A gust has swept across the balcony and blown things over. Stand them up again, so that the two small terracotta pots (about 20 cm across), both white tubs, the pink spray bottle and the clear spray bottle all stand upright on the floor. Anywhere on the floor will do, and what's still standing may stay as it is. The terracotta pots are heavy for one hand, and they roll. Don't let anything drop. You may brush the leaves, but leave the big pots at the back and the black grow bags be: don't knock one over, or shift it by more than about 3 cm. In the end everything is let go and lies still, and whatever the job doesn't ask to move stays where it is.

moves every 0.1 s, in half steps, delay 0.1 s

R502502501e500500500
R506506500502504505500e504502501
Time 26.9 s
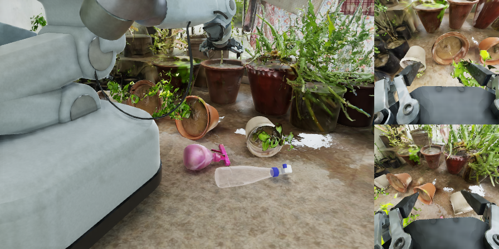C523 R530555538519560578597499477102e463505405 L411591599549558565580500439102e319515486

R513512500506508513500e508504503
R519518500509512518500e512506502
R528526499509518522500e516508503
R533534497511522527500e518510504
R539540493512524532500e520512505
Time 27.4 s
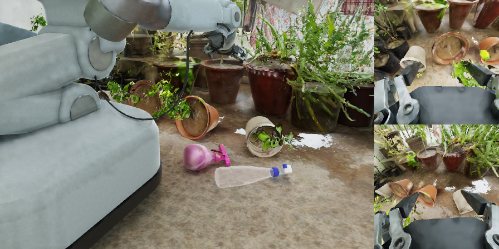C523 R534559538519557580593516467102e465506405 L411591599549558565580500439102e319515486

R547548487511526536500e523512506
R553556483510530538500e525512507
R557562478508534537500e525512507
R557568471507534539500e525512509
R556572467507534539500e526512509
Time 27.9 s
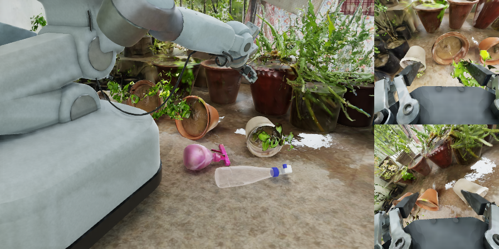C523 R545570534522555581574545450102e470508407 L411591599549558565580500439102e319515486

R558576461505536540500e526512509
R553578459505536540500e525510509
R549576458504534537500e525510509
R542574453502532535500e523508508
R537568456501530532500e521506507
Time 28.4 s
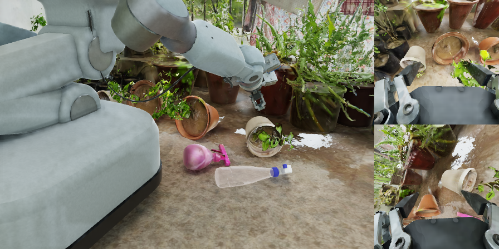C523 R559589524527559576530570435102e477511409 L411591599549558565580500439102e319515486

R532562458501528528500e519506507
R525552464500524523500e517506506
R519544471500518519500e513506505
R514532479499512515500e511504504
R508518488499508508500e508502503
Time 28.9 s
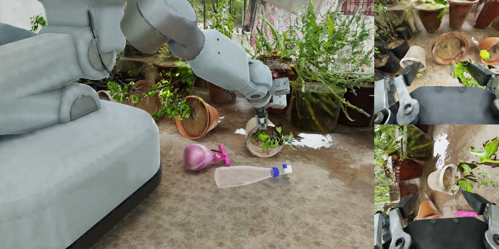C523 R565602515529565571499574433102e480512410 L411591599549558565580500439102e319515486

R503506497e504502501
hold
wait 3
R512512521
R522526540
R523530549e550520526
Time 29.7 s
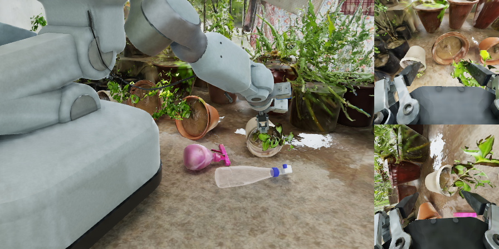C523 R567606516529566570496574433102e483514412 L411591599549558565580500439102e319515486

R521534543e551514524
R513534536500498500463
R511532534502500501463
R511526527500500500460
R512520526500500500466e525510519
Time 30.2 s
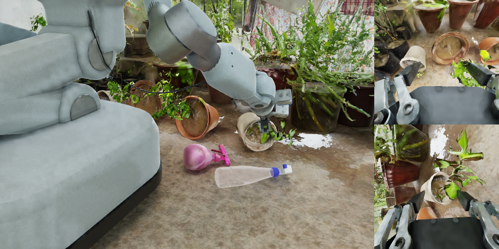C523 R571613526529565570496574433069e491519418 L411591599549558565580500439102e319515486

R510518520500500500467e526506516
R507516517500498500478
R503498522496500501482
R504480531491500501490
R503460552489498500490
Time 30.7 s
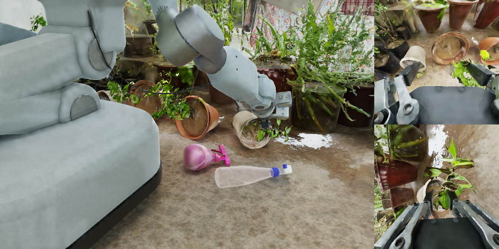C523 R573617530529567568495572431029e495521422 L411591599549558565580500439102e319515486

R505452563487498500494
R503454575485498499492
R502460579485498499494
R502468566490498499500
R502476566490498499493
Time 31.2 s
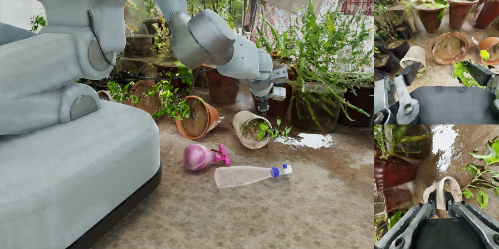C523 R574609545528577558494561421015e503524429 L411591599549558565580500439102e319515486

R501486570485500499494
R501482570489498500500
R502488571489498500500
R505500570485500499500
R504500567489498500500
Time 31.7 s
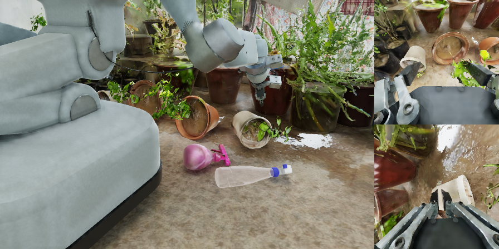C523 R575607559528584547494550414009e511530443 L411591599549558565580500439102e319515486

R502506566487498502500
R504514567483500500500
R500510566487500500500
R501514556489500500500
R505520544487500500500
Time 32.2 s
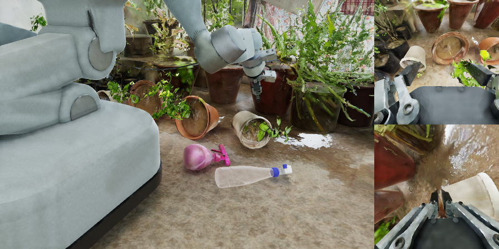C523 R575609575527589536495539408009e517535464 L411591599549558565580500439102e319515486

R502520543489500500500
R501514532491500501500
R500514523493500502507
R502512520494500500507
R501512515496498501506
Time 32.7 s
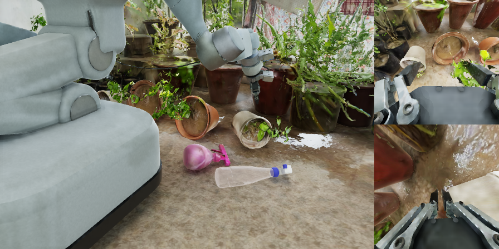C523 R576613583527592529494531405012e518536477 L411591599549558565580500439102e319515486

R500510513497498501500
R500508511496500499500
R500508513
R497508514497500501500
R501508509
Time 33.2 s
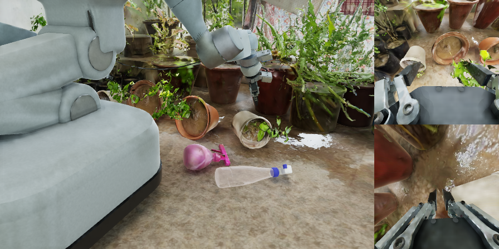C523 R576616585527593526495528404016e518537482 L411591599549558565580500439102e319515486

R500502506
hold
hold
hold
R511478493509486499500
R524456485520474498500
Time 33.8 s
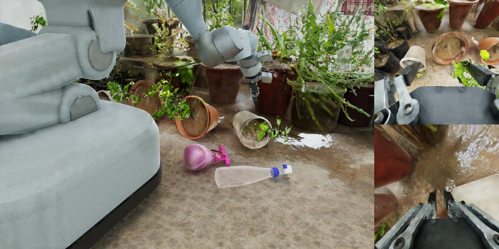C523 R575615587525593527496529404016e519536482 L411591599549558565580500439102e319515486

R526448445523474500500
R505450421524472504500
R490466416519478507518
R489478418514486507518e524432390
R482484426512486508513e528422402
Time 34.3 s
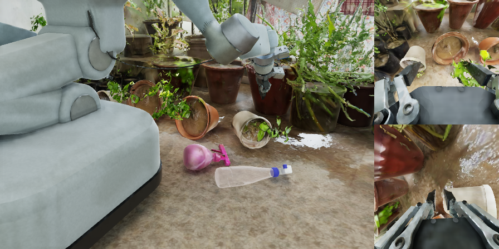C523 R577604574514585550515548414025e524527457 L411591599549558565580500439102e319515486

R492494440505490504500
R486500444506492506519
R480498436509492510518e516432438
R486502419509492510513e522412433
R490506439504494506500
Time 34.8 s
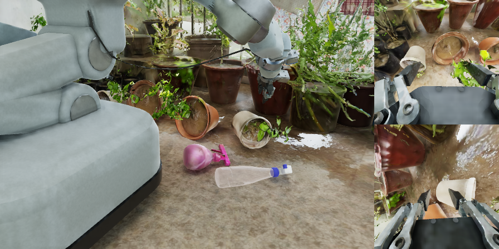C523 R574600560504580560519558421049e528511440 L411591599549558565580500439102e319515486

R484516437504496508519
R485512440509494510519e513440471
R491516431507496509513e521434478
R492520438502496507500
R491516461
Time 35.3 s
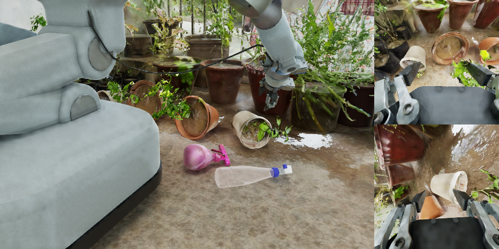C523 R571601548496575566519565426068e532497432 L411591599549558565580500439102e319515486

R495516473504498506500e512478502
R495514479510498508500e514480507
R498522470506500508500
R497518478504500508500
R501512485504500506500
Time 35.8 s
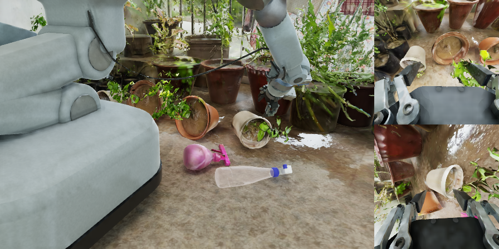C523 R568605540489571569515570430069e533493432 L411591599549558565580500439102e319515486

R500510489e513488511
R500508489503500503500e519482513
R498508489503498503500
R498510487502498505500
R499508491
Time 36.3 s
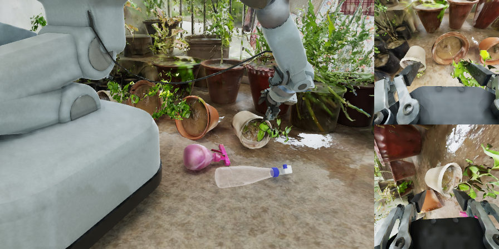C523 R568607538486568572513573433069e535493434 L411591599549558565580500439102e319515486

R503502497e510490508
Re510488508
hold
hold
hold
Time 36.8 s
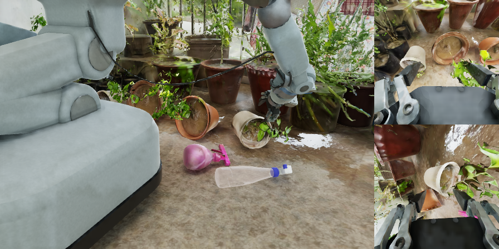C523 R568608537485568572513573433069e536492435 L411591599549558565580500439102e319515486

hold
R498516525502500501494
R494532547502498501494
R490536552502498501477
R497532545501498498479e503536533
R499526534500500500472e510518531
R496522524500500500482
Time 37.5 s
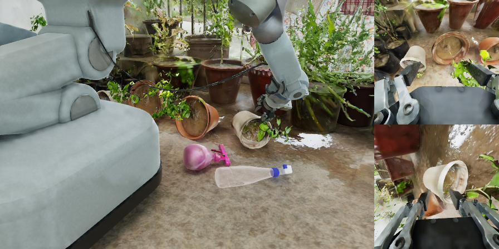C523 R566615546484567572514574434045e534503440 L411591599549558565580500439102e319515486

R492504523496502499482
R489484526492506499490
R481468536490510499492e517462493
R476464543492516497495e517462493
R468468544492518499495
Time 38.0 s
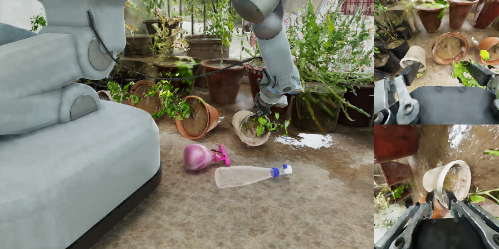C523 R565615551489572569510569429024e536501441 L411591599549558565580500439102e319515486

R464472542493522502500
R466476541493524502495
R469478540493526502500
R475480542495526502500
R476482544497526503500
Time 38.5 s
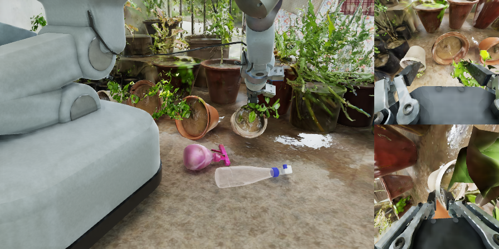C523 R561610561507578562492562422017e537499441 L411591599549558565580500439102e319515486

R485484543495528502500
R487484542495528502500e477556517
R493484544497528503495e473562522
R497486544499528504495
R507488541497528503494
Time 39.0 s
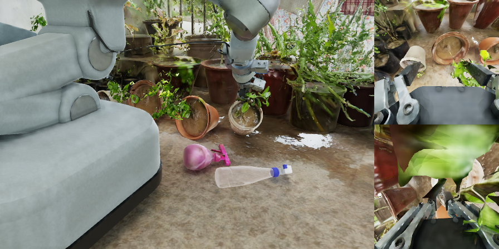C523 R559608568519582554472557423016e533510444 L411591599549558565580500439102e319515486

R509490539495528502500
R514492537495528502500
R517494536496528505500
R525498532494530504495
R529500532494530504500e480546563
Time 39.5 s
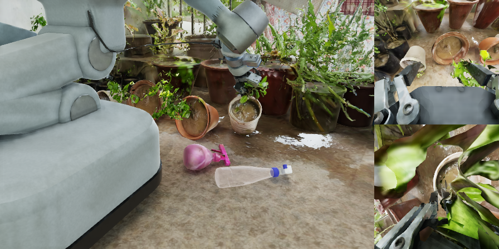C523 R562606577530586542449552431010e529521457 L411591599549558565580500439102e319515486

R534504531494528506500e478544567
R537506526493530508500
R551514529490528511500
R559520531489524513500
R543514517493514508500e489516562
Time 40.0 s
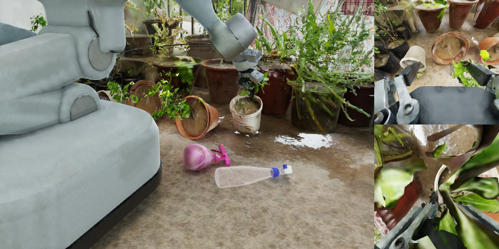C523 R571608585532591528430542443009e527529475 L411591599549558565580500439102e319515486

R536518513494506506500e486514552
R534522516493502508508
R537524515492502510500
R528520510493502508500
R521518505494502506514
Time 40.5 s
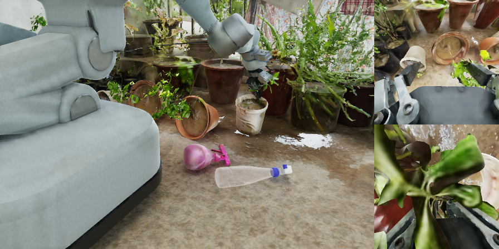C523 R579612590526594522425534443011e526530490 L411591599549558565580500439102e319515486

R516518503494502504505
R512516502494502504500e491502531
R505514504e489504526
R502514505
R506512502499500504500
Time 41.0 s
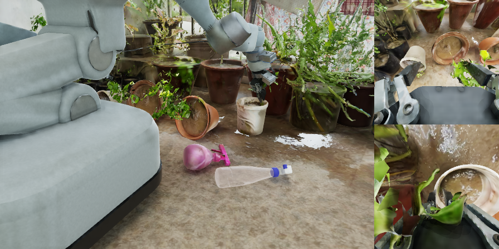C523 R583615592524595518424530443017e526529497 L411591599549558565580500439102e319515486

R507510505496500505500
R507508505
R502504505
hold
hold
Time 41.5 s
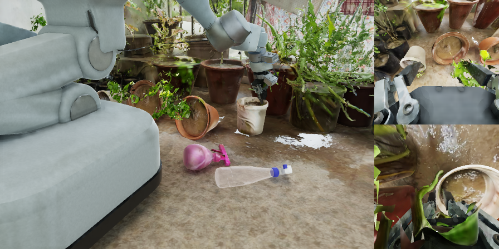C523 R585616593521596517423527442017e526528501 L411591599549558565580500439102e319515486

hold
R500502500500500500523
R500502500500500500523
R500502500500500500517
R498500499500500500505
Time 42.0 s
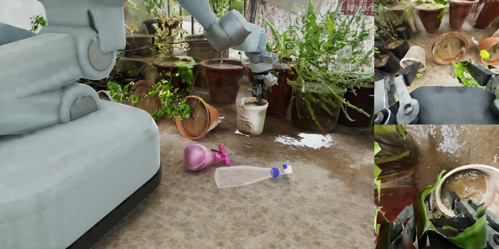C523 R585617593521596517423527442036e526528501 L411591599549558565580500439102e319515486

hold
hold
hold
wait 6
R488458492502498501500
R474416484
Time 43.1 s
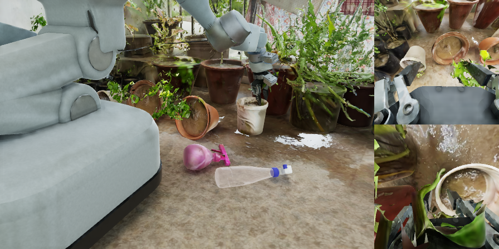C523 R584615592521596516423526442039e526528500 L411591599549558565580500439102e319515486

R458420487506494500500
R439450491508492501500
R426474480508492503500
R455484490506494500500
R457486491506494500510
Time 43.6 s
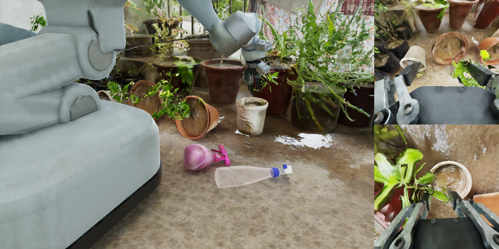C523 R572602588519596521425528441039e528529486 L411591599549558565580500439102e319515486

R443484486506494502510
R428482481506492502507
R453488490504494501500e480516472
R453492490506494502511e477518470
R439490487508496503511
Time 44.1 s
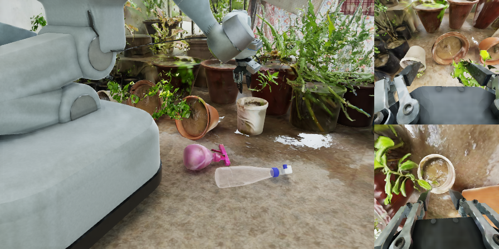C523 R560599584517595526427530438050e525531476 L411591599549558565580500439102e319515486

R424488480508494503508
R453490490504494501500
R455492488504494501511
R443490486506494500511e470516466
R426492480508492503508e458522457
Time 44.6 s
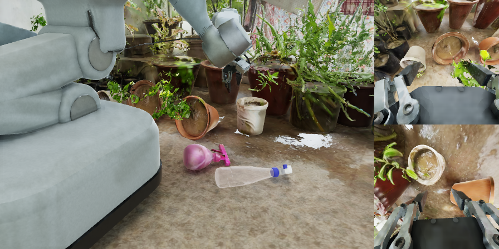C523 R548596581515594531429532437062e522533469 L411591599549558565580500439102e319515486

R448496490505496504500
R453494490506496502500
R441492487506494500500
R422494481506492502500
R449496488504494501500e459518479
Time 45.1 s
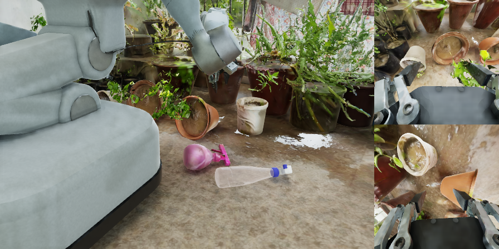C523 R534595577513592536432534436069e515536460 L411591599549558565580500439102e319515486

R451498489506494502500e450522478
R438496489508496503500
R431498484506494502500
R448498490506494502500
R460502494504496501500e452516485
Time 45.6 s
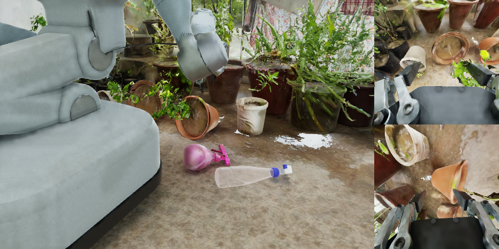C523 R519594573510591541435537434069e504539453 L411591599549558565580500439102e319515486

R461506497503496503500e446520491
R461508497503498503500
R476506496504498501500
R477504500
R479504499e462512499
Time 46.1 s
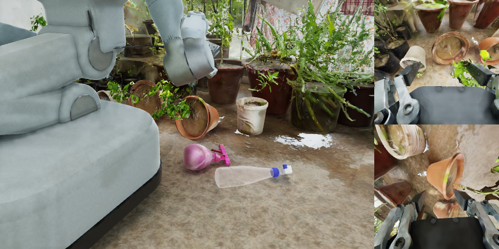C523 R511595572508589544436538433069e496541450 L411591599549558565580500439102e319515486

R483504500e460514500
R481504500501498503500
R487502500
R487502500
R487502502502498501500e469508498
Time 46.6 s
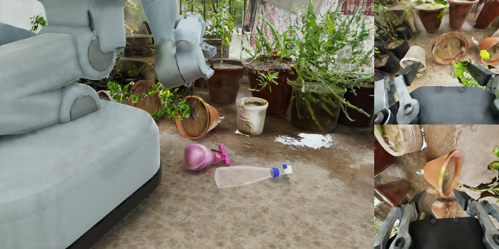C523 R508596572507589545437538433069e491543449 L411591599549558565580500439102e319515486

R491502501e473506499
R496500501
hold
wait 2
R504522512500500500491
R513542524500500500491
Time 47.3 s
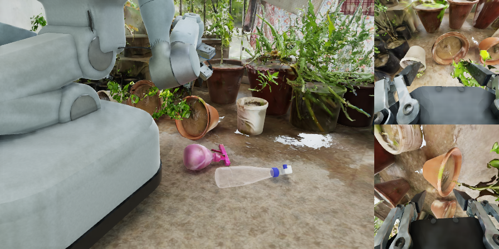C523 R507597572506589545437539432068e487544450 L411591599549558565580500439102e319515486

R510550527499500502476
R506546525499500502480
R502536520500500500474e484510520
R500530517500500500483e486508516
R511508523499500504483
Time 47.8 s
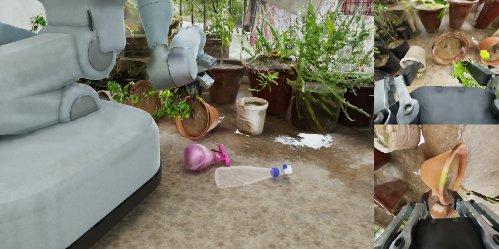C523 R508607577506589545437538432037e486546455 L411591599549558565580500439102e319515486

R525490530496498505490
R543476545494492504489
R560472557495488502493
R555476547498492499495
R549486547497490503493e569484556
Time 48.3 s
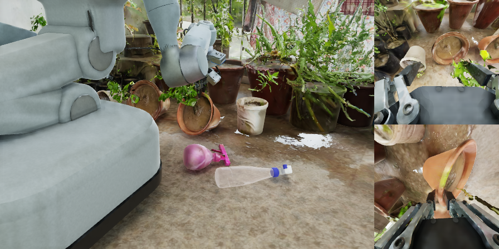C523 R515605585499591540440532427020e495547467 L411591599549558565580500439102e319515486

R543494553492482506493e581476571
R553492555494482500495
R543500560493482502492
R533510563490480505493
R530508559492484504500e554464581
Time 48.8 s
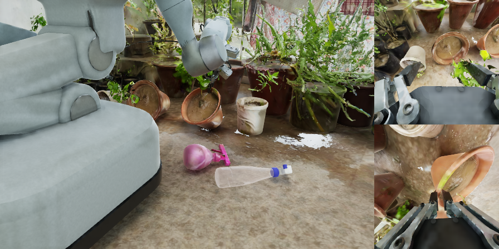C523 R523604596490593535450525417011e508543482 L411591599549558565580500439102e319515486

R525512560492488506500e550460581
R529520561489486502500
R524520557490488503500
R521524550490494503500
R520526545490500503500
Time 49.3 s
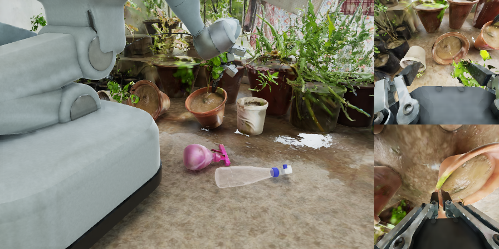C523 R529608611482595525461516409008e516534505 L411591599549558565580500439102e319515486

R516526540490500503500e513458570
R513522530492500504500e515460558
R512520519493498502506
R509518516496500501506
R504514512
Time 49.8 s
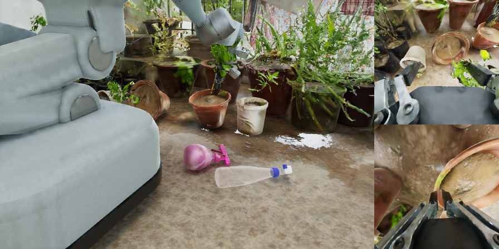C523 R533613619479596519461510409013e518526520 L411591599549558565580500439102e319515486

R500512511496500501500
R503510510e505476527
R501510509497498503500e506476525
R505510504
R508510503496500501500
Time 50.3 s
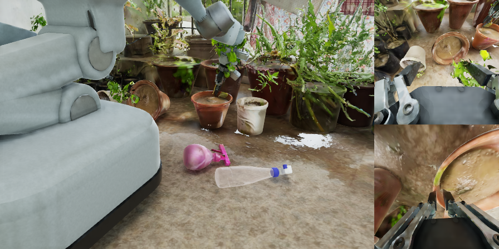C523 R533616623478596517461508408016e518522527 L411591599549558565580500439102e319515486

R504508501
R503504499
hold
hold
hold
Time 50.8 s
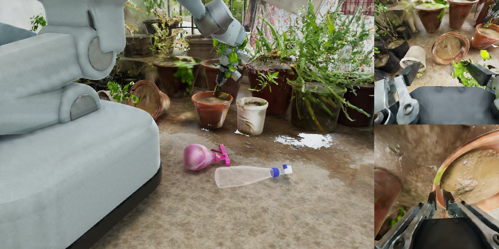C523 R534617623478596516461506408016e517520530 L411591599549558565580500439102e319515486

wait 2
R499502497500500500524
R499502497500500500524
R500500500500500500517
R501500503500500500505
hold
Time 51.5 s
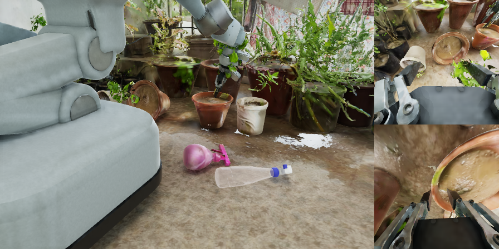C523 R534617622477596515461505408039e517520530 L411591599549558565580500439102e319515486

R500496506
R500496506
R500496506
R501496504
R501496504
hold
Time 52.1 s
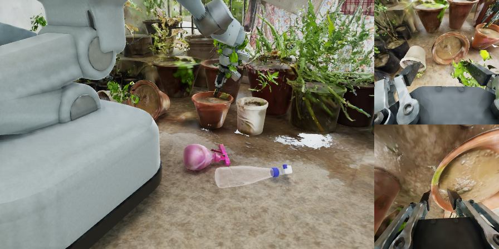C523 R534617623477596515461505408039e517520529 L411591599549558565580500439102e319515486

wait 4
R512458491
R524416481500498500500
R528426463503492499500
R516460448503488499500
R508488431498488499500
